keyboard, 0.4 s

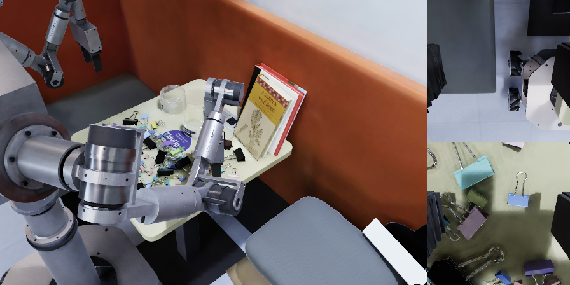R -2 882 833, 3 100 3, 11 3 -99, 72. L -456 783 1259, 3 100 0, 63 -2 -77, 72. Camera 939, 0 69 72, 100 1 0

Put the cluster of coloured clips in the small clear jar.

R> a2 f8 s9 k1 e3 j1
